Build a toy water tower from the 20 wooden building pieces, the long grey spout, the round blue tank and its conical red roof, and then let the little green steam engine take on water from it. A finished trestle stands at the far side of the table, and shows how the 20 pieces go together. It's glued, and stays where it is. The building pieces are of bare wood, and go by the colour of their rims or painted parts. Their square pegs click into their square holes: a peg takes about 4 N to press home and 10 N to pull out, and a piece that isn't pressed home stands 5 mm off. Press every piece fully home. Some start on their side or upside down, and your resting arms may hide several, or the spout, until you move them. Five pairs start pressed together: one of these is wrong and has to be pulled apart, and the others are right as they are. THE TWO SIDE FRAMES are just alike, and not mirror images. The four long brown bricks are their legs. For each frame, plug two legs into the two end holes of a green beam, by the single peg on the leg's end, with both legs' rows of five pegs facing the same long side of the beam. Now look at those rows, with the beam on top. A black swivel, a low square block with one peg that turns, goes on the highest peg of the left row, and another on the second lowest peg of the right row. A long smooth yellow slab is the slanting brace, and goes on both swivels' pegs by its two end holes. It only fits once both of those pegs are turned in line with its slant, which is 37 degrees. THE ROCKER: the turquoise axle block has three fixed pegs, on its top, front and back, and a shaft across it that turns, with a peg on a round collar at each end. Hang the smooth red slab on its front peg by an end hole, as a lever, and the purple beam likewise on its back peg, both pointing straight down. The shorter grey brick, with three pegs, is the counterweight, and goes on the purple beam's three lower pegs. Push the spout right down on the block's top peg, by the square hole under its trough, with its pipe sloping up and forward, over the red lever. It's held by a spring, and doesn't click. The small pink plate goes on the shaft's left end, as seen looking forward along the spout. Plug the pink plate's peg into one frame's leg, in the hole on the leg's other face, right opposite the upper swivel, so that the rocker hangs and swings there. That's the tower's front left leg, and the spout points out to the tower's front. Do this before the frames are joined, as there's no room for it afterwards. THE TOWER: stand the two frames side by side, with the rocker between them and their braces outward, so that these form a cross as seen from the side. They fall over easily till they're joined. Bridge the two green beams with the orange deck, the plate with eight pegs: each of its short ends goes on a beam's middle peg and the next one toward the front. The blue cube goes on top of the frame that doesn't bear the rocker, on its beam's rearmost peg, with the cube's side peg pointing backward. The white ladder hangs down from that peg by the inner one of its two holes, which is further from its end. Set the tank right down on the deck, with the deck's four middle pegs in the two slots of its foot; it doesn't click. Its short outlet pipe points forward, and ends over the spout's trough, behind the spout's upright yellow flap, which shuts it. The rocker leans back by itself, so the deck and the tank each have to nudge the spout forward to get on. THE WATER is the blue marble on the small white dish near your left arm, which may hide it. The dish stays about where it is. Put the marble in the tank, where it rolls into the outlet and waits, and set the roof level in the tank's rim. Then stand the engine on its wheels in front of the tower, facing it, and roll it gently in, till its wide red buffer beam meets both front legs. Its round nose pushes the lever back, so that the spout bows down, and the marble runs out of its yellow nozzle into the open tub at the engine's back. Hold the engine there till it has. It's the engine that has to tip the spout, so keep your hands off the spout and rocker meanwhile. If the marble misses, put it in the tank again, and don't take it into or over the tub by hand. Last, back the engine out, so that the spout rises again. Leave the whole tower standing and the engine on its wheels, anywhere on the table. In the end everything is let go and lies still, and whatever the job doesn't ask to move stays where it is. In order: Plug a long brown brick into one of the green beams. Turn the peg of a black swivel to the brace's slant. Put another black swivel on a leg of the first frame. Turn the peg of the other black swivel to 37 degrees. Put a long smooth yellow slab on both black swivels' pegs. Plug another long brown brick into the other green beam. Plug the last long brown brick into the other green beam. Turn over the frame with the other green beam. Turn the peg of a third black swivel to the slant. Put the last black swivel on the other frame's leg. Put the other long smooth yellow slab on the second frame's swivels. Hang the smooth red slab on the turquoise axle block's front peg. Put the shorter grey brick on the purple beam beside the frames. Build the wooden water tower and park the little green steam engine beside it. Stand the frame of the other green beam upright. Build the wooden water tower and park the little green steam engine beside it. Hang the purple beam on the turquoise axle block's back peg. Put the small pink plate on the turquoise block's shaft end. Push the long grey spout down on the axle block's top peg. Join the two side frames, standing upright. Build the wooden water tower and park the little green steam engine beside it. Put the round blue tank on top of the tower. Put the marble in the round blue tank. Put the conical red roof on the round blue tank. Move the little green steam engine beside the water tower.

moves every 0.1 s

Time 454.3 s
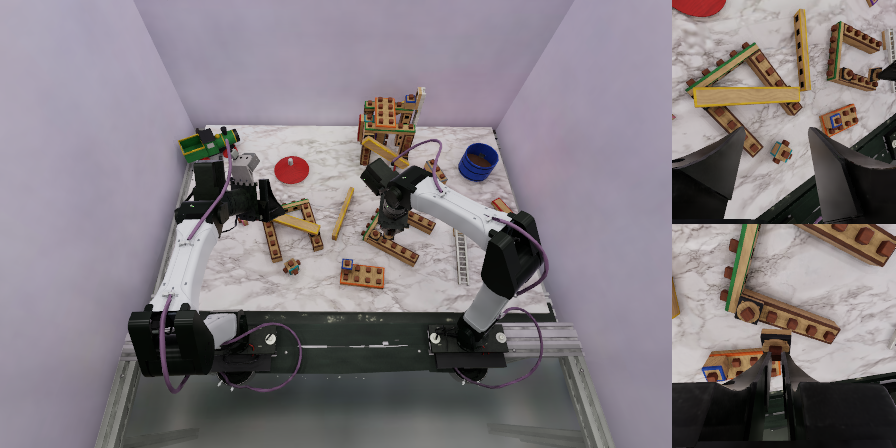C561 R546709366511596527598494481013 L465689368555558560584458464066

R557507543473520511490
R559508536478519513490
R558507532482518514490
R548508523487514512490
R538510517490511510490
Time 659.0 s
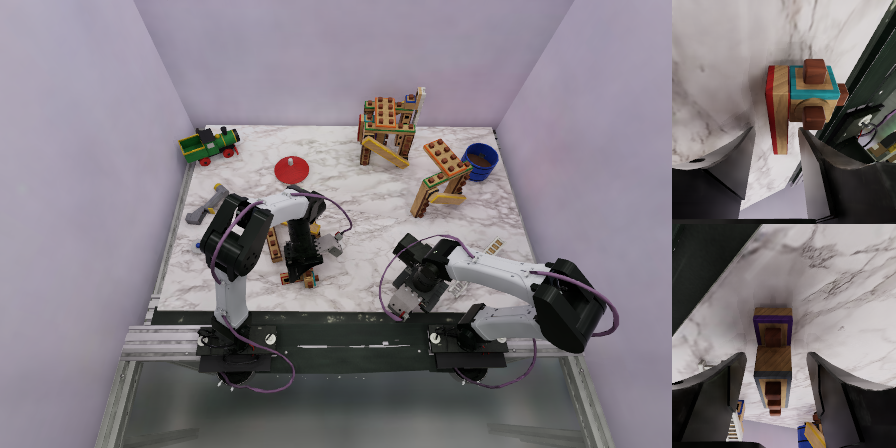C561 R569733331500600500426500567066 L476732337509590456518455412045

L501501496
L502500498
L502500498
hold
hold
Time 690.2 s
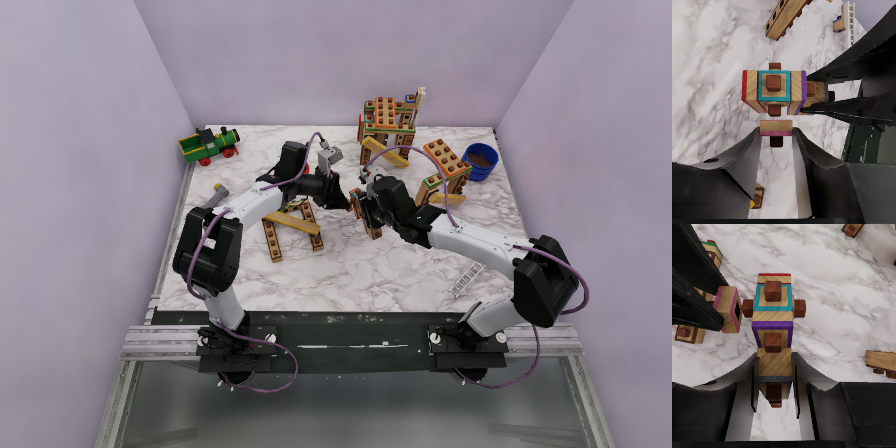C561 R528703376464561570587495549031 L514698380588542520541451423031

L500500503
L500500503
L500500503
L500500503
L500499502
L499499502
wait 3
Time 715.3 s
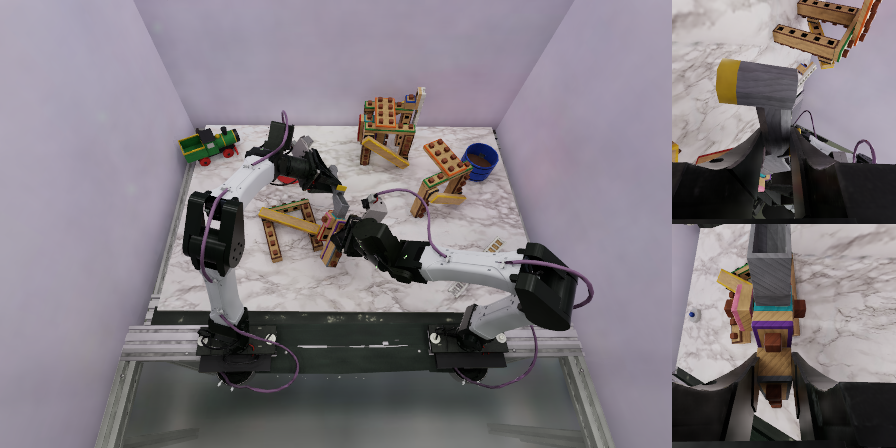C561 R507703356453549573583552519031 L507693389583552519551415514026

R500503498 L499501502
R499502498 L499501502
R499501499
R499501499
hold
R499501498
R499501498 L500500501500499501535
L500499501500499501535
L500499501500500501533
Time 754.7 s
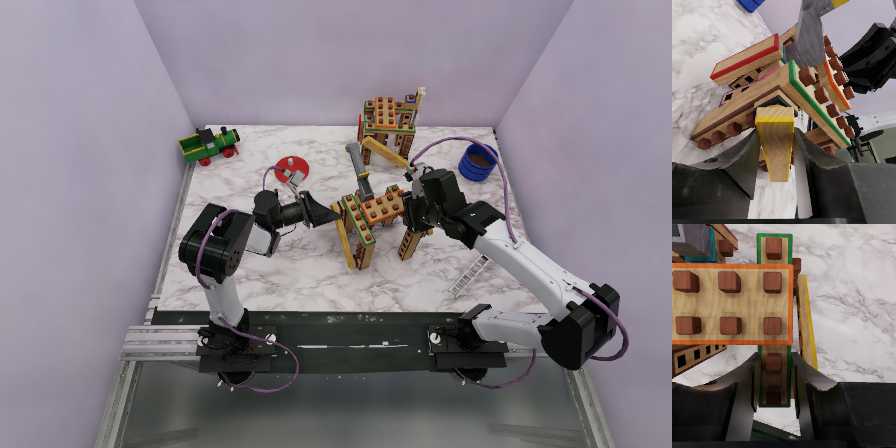C561 R554693366475573564592498538031 L508702373593501536522420444031

R491491516
R494494511
R497499508
R499503505
R499504505
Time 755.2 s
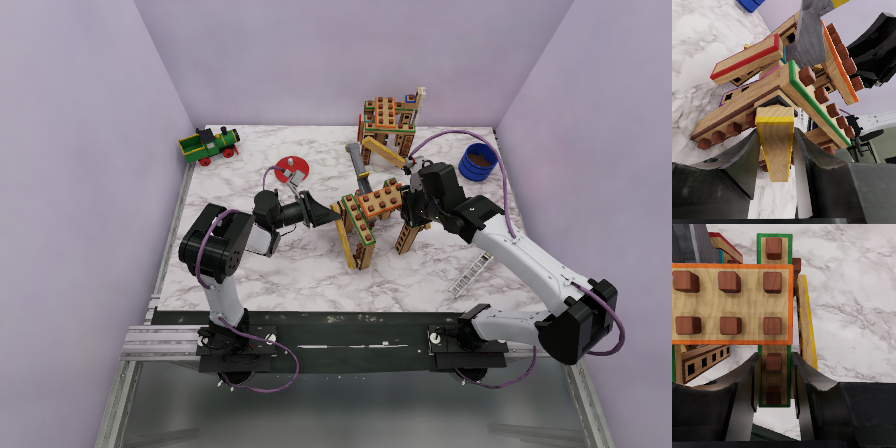C561 R553690368474571565592498538031 L508702373593501536522420444031

R499504505
R499504505
R499503504
R499502504
R500500503
R501500502
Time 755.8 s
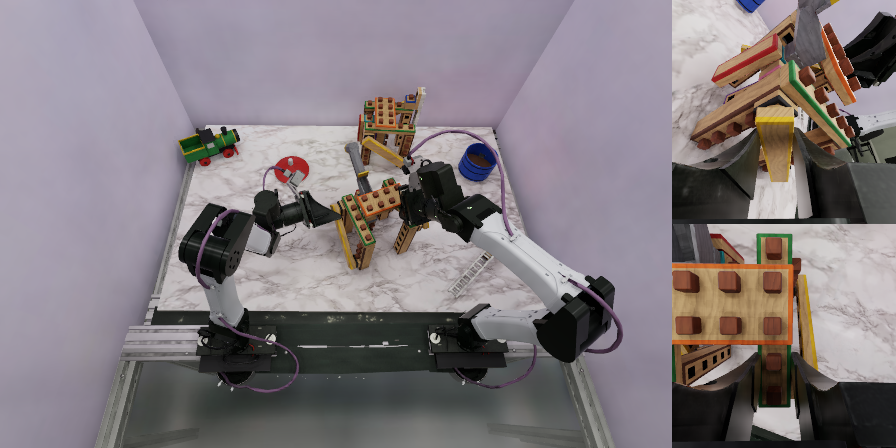C561 R552691369474571565592499539031 L508702373593501536522420444031

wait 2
R501502499
R501502499
R501502499
R501502499
R501502499
R501502499
R501502499
R501502499
R501502499
R501502499
R501502499
R501502499
hold
R497501498500501500490
R494501497
R491501496
R489501496
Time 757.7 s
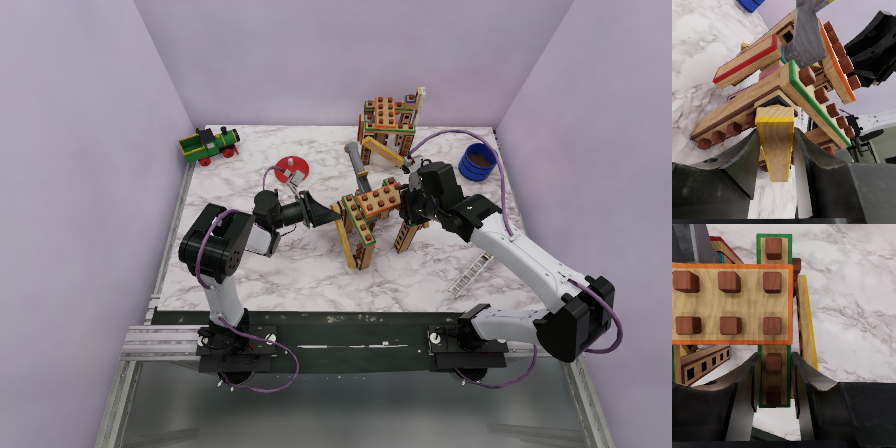C561 R552690369474571565592499539031 L508702373593501536522420444031

R487501495
R487501495
R488500496500503500490
R489499497500503500490
R490498498500503500490
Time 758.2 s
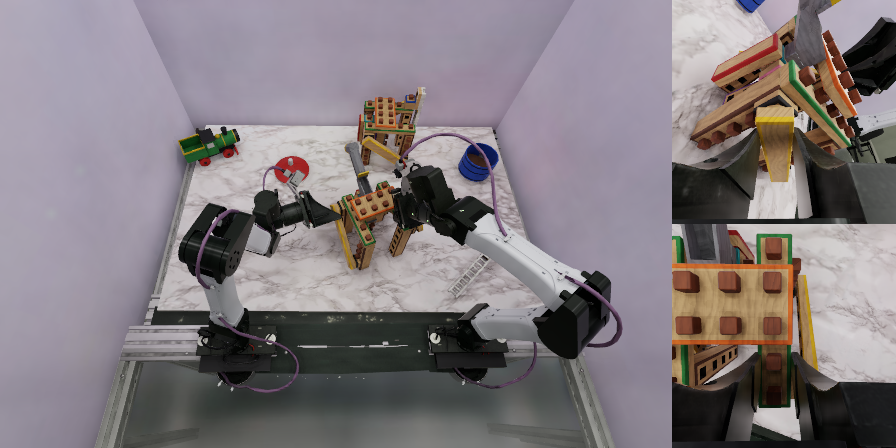C561 R548692367473572564592499540031 L508702373593501536522420444031

R491497498
R494496499
R496495500
R497495500
R498495501
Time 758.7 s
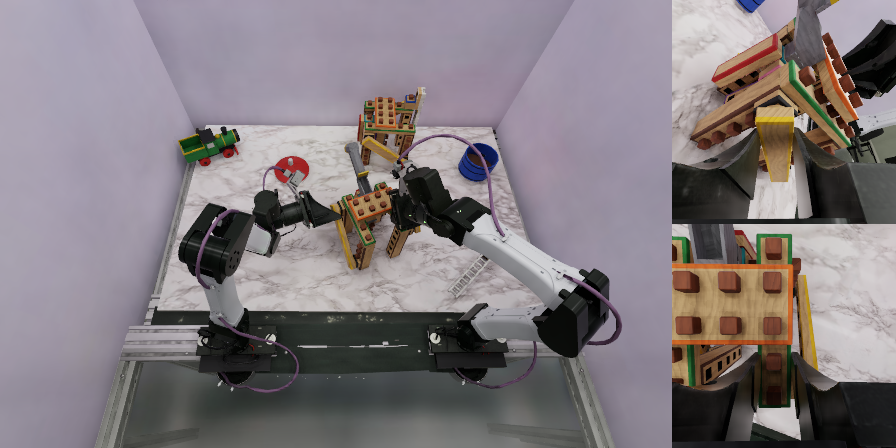C561 R546692366473572564592499539031 L508702373593501536522420444031

R498495501
R498495501
R498495501
R499495500
R500496499
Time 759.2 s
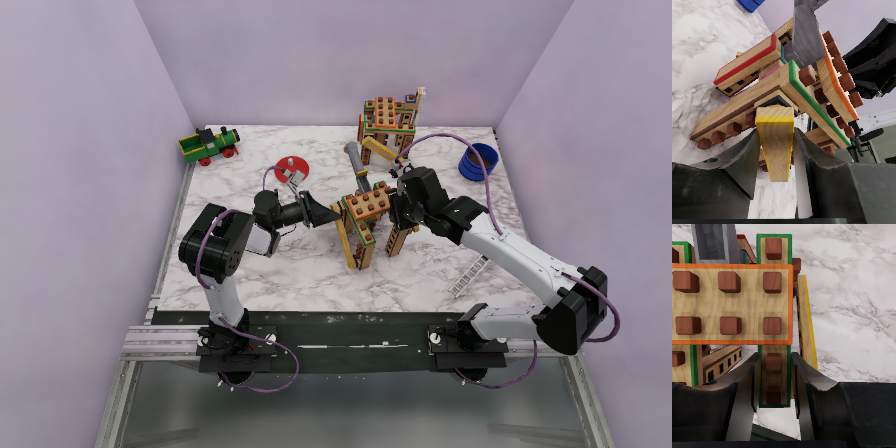C561 R546692367475572565593498538031 L508702373593501536522420444031

R501497499
R501498499
hold
hold
hold
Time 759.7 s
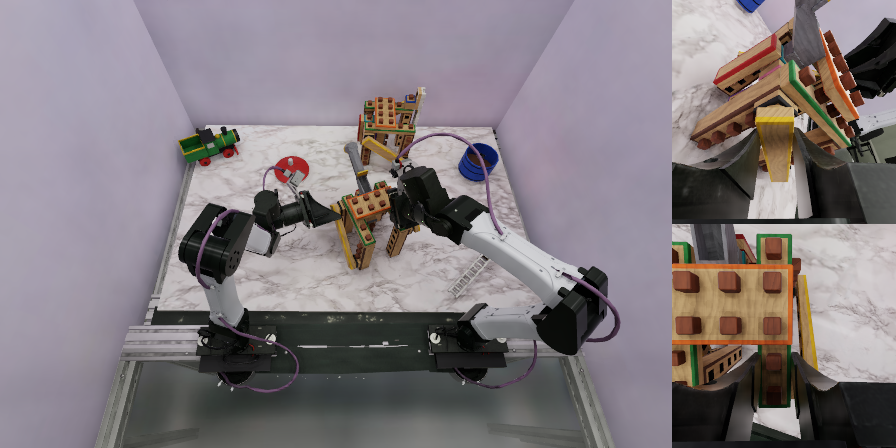C561 R546691367475572565593498537031 L508702373593501536522420444031

hold
R499500499
R498500499
R498500498
R498501499
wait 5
R500500500
R500502500
R500503500
R501504499
R501505499500500499490
R501505499
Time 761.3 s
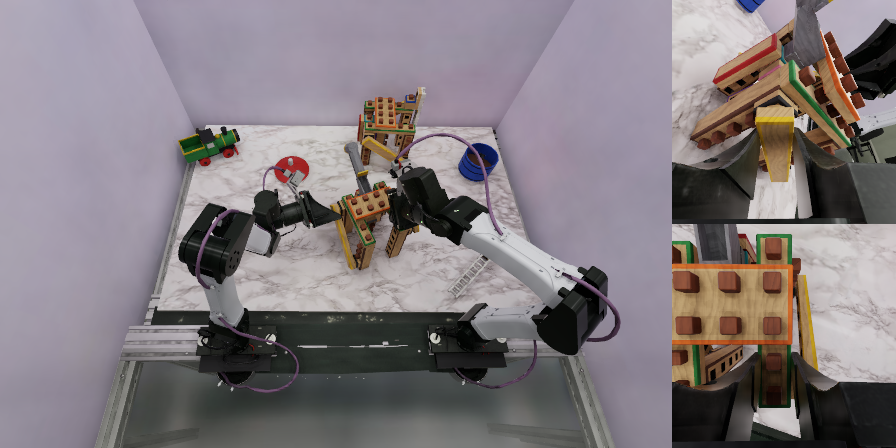C561 R545691366475572565593498537031 L508702373593501536522420444031

R501505499
R501505499
R501505499
R501505499
R501504499
R500503500
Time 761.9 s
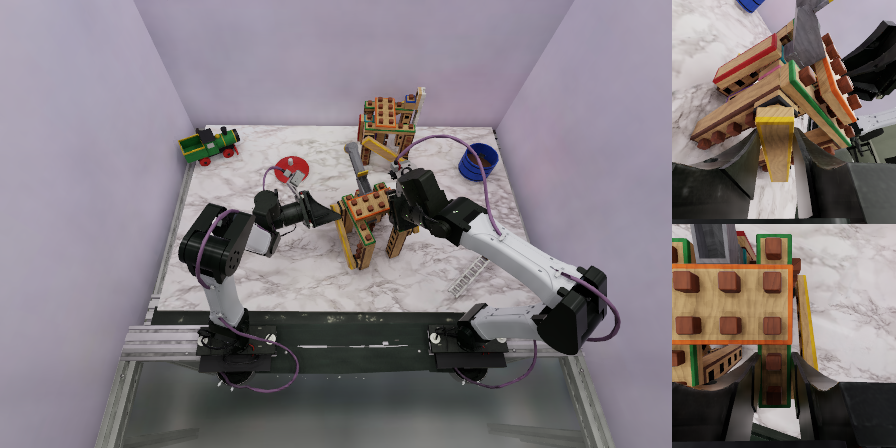C561 R545692366476572565593498537031 L508702373593501536522420444031

hold
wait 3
R500502500
R500504501
R500506500
R500506500
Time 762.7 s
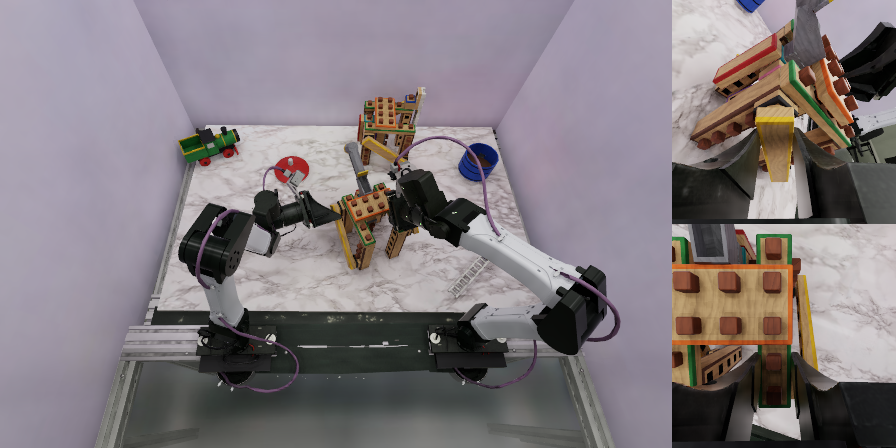C561 R545693366476572565593498537031 L508702373593501536522420444031

R500505499
R500505499
R500505499
R501505499
R500505499
R500505499
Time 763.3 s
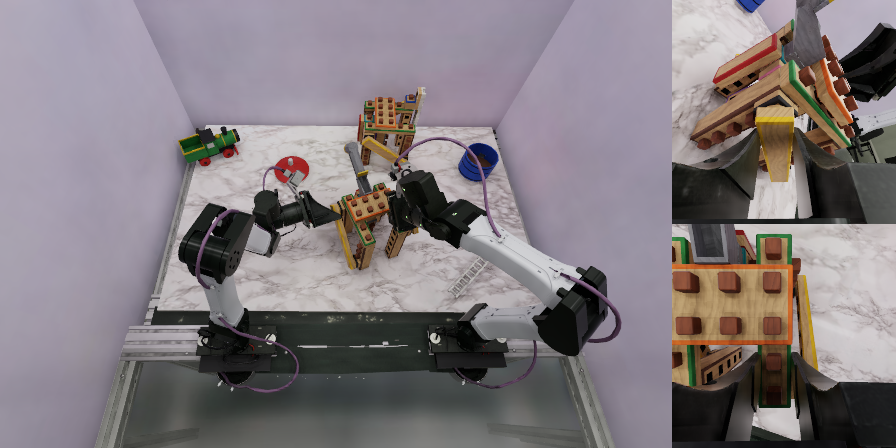C561 R545694366475571566593498537031 L508702373593501536522420444031

R500504499
R501504499
R501504499
R501504499
R500503499
R501503499
R501503499
R500503499
R500503499
R500503499
R500503499
R500503499
R501502499
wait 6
R500501499500500500535
R500501499500500500535
R501501499500500500533
hold
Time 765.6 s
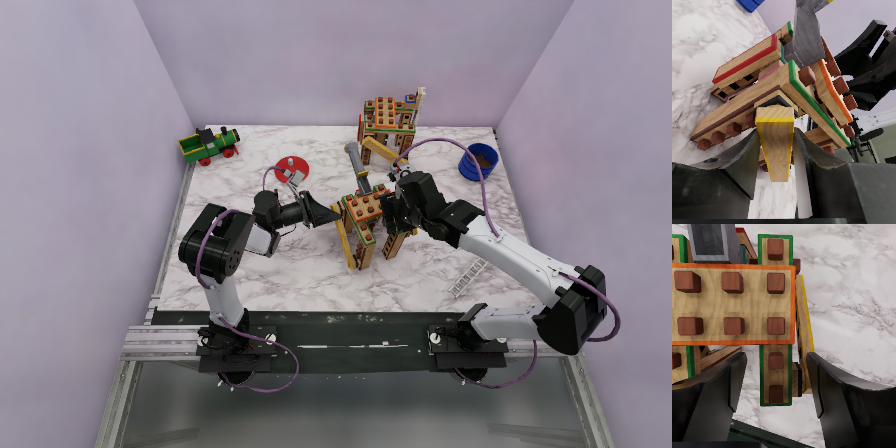C561 R545694366475572565593498537065 L508702372593501536522420444031

hold
hold
hold
R501498500
R500498500
R500498500
R500498500
R500498500
R500498500
R500498500
hold
R500498500
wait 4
R504495494497499497500
R508490488494499495500
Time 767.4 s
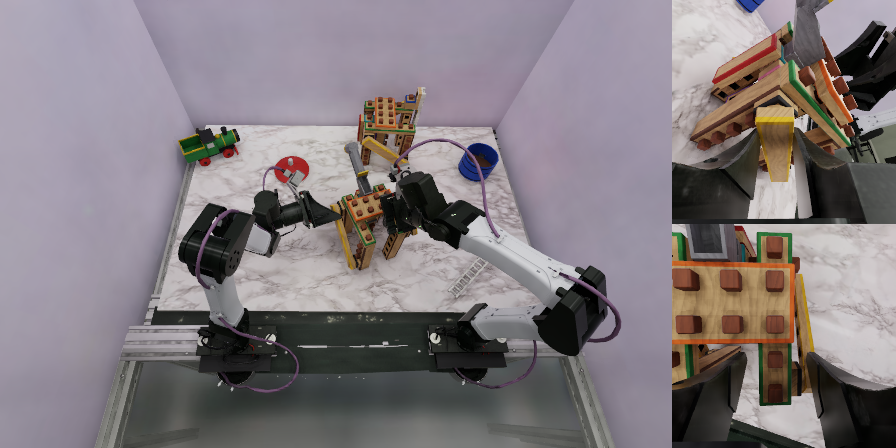C561 R546694366476572565593497537065 L508702372593501536522420444031

R507478481490495492500
R504466477488491490500
R489456479484484488475
R476458479480477485475
R466470482475473483465
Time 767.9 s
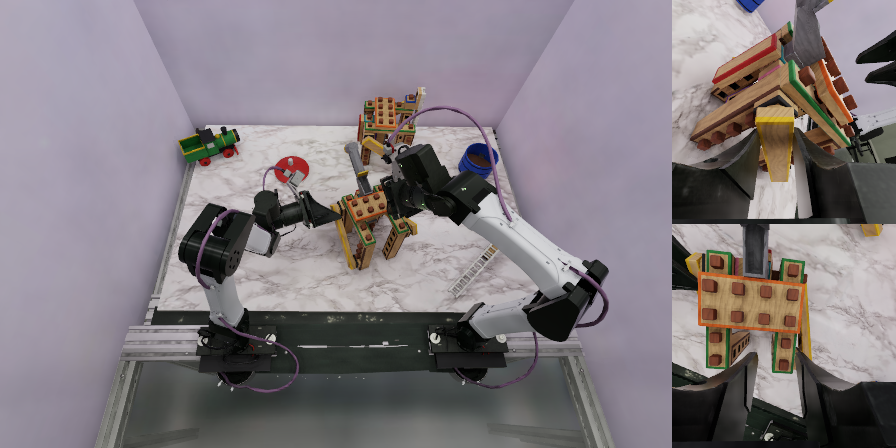C561 R540675365473578557587494549039 L508702372593501536522420444031

R464481481473471482482
R460496488475472485472
R455505495478473488484
R459521498482478491482
R464531499485482493493
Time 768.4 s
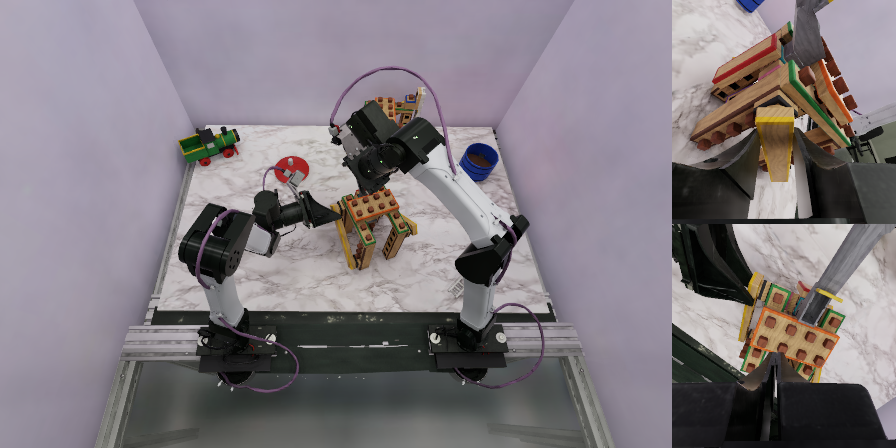C561 R520671370470589535570495572002 L508702372593501536522420444031

R486535488486488492500
R500529482488492493500
R505517482491495496500
R505511484493496497500
R501499488496497501500
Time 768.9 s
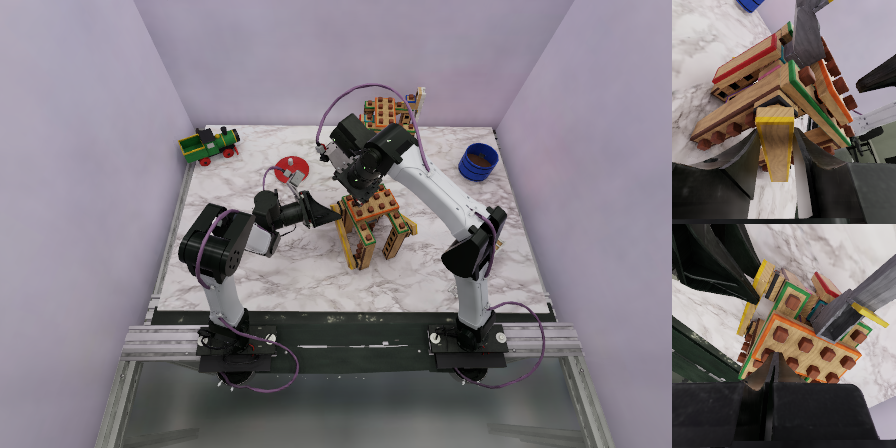C561 R518682368476594524565496576000 L508702372593501536522420444031

R500494490497497502500
R500494490497497502500
R500495490498497502500
R500495491498498502500
R501496492
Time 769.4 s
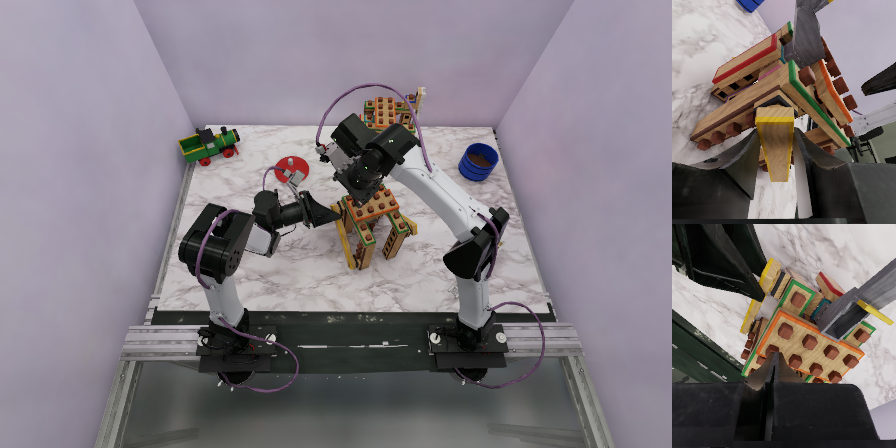C561 R518680367474594523563498577000 L508702372593501536522420444031

R501498496
R501502498
R502504499
R502504500
R501504500
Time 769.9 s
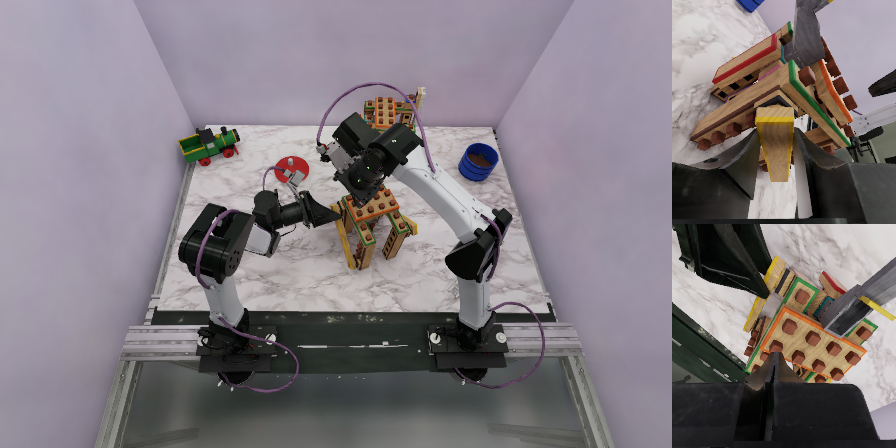C561 R518679366473594522563500578000 L508702372593501536522420444031

R501504500
R501503501
R500503501
R500503501
R500503501
R500503501
R500503501
R500503501
R500502501
R500502501
R500502501
R500502501
R499505502
R498508503
R498510503500499500500
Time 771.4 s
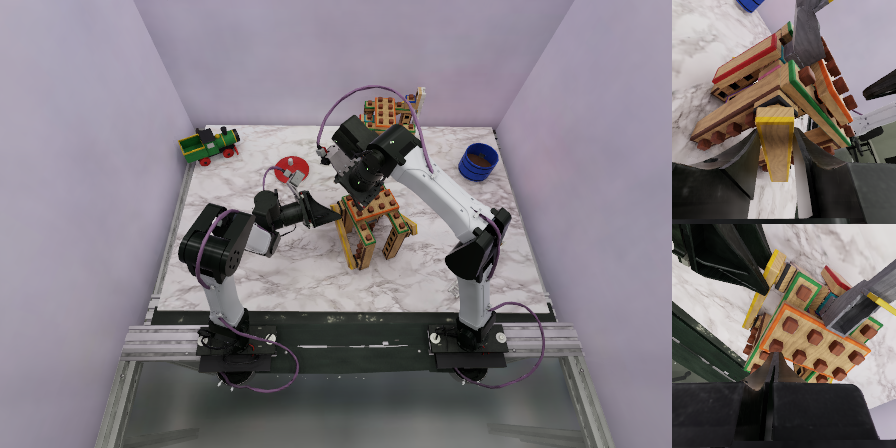C561 R519682365475595520563500578000 L508702372593501536522420444031

R497508504
R496504505502499503500
R496500505502500503500
R499505503501500501500
R502510500499500499500
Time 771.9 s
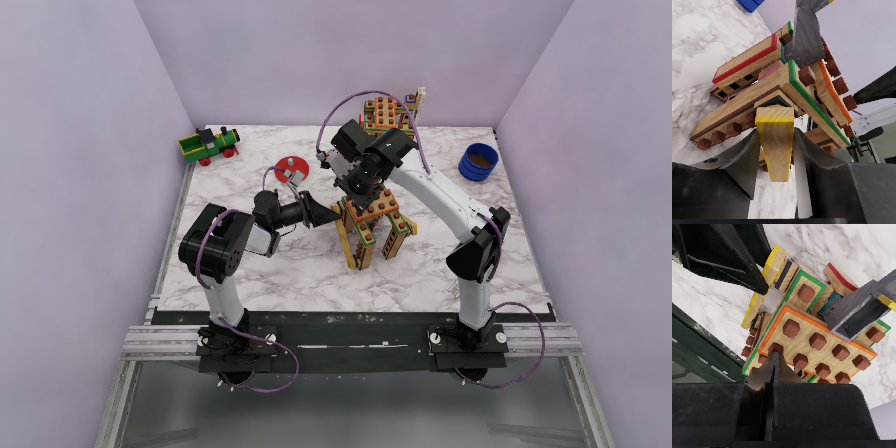C561 R519684365476595519563500578000 L508702372593501536522420445031

R505520497496500496500
R508529494492500492500
R510537492489500489500
R513544490487500486500
R513543490487500486500
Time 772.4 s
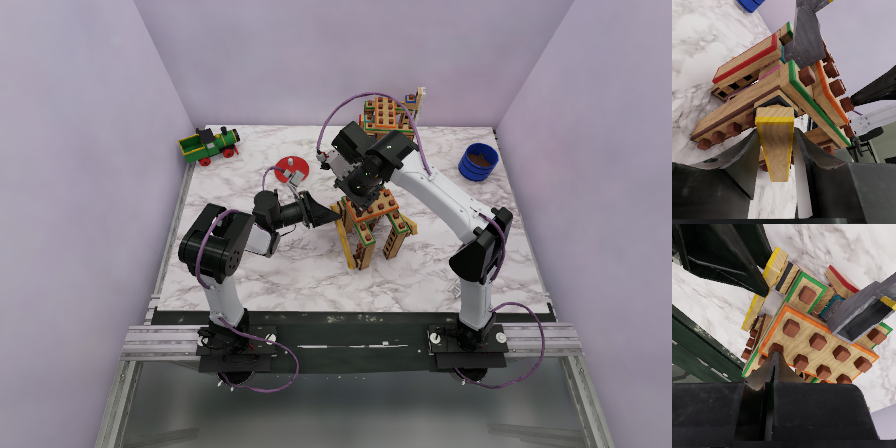C561 R519685365475595520562501578000 L508702372593501536522420445031

R513541490487500486500
R512539492488500487500
R510539493489500487500
R507526496493500492500
R503513500497500496500
R503504500498500498500
R503495500500500499500
R501490502500500500500
R498484504501500501500
R498485505
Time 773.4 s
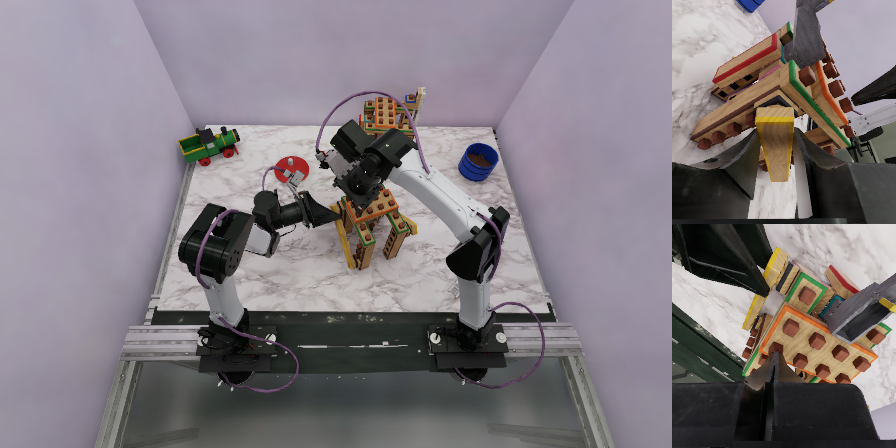C561 R518684365475595519562501578000 L508702372593501536522420445031

R499487503
R502492501
R502493501
R500493502
R500492503
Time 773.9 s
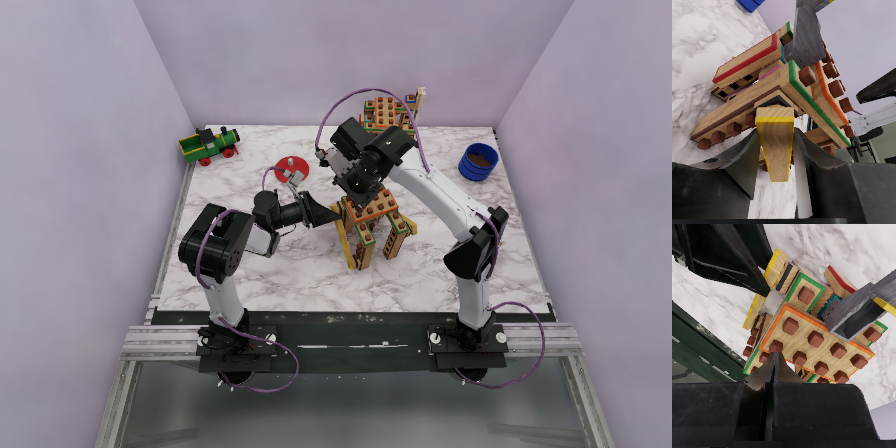C561 R518683365475595519562501578000 L508702372593501536522420445031

R500493503
R500496502
hold
hold
hold
R504493499499504500500
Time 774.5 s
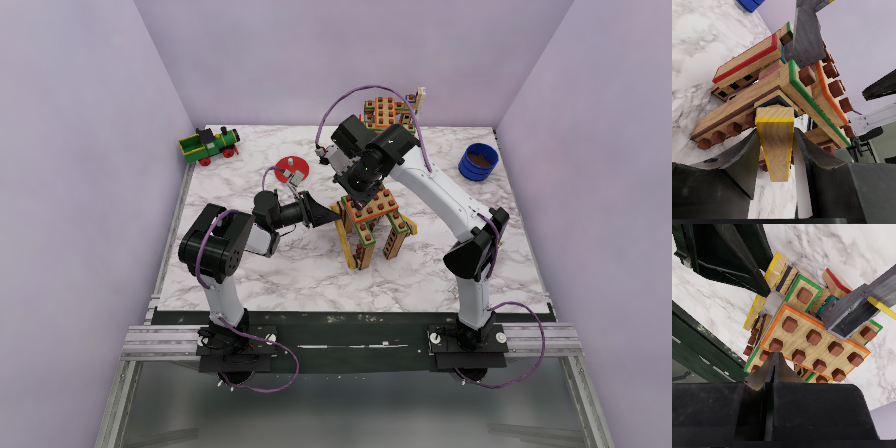C561 R518681365474594520562500578000 L508702372593501536522420445031

R508486497498509500500
R528479492497519500514
R547477487495529501507
R571480478493539500512
R585475470495545502500
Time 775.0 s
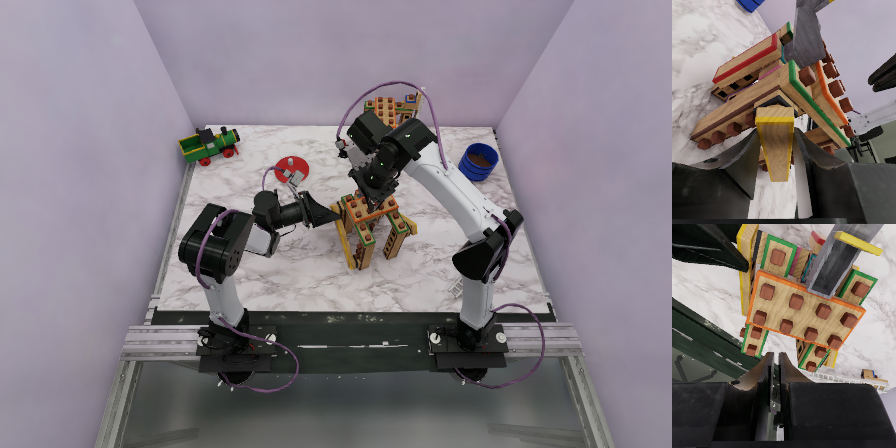C561 R530677362480596519579504561010 L508702372593501536522420445031

R589479466498547503514
R585488467499548504510
R582511483498548502515
R579529501496548500509
R574544522494544498515
